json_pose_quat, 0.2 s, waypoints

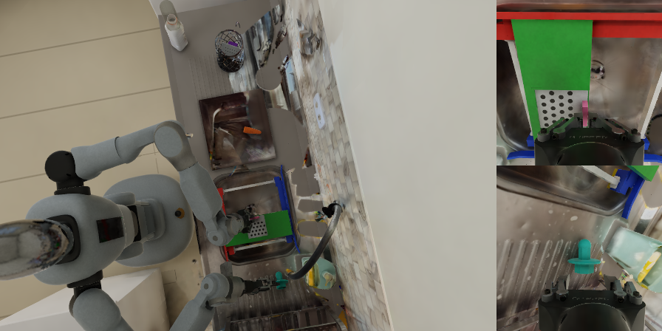R 579 -354 74, 70 -30 -65, 71 33 62, 57. L 558 -77 34, 41 -2 -91, 0 100 -2, 9. Camera 537 16 1456, 3 9 -100, 98 -19 1
{"right": {"position": [0.579, -0.354, 0.074], "rotation": [0.403, 0.567, 0.709, 0.114], "gripper": 0.057}, "left": {"position": [0.558, -0.077, 0.034], "rotation": [0.208, -0.002, 0.978, -0.008], "gripper": 0.009}}

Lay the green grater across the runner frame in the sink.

{"right": {"gripper": 0.058}, "left": {"position": [0.558, -0.078, 0.029], "rotation": [0.195, -0.003, 0.981, -0.009], "gripper": 0.000}}
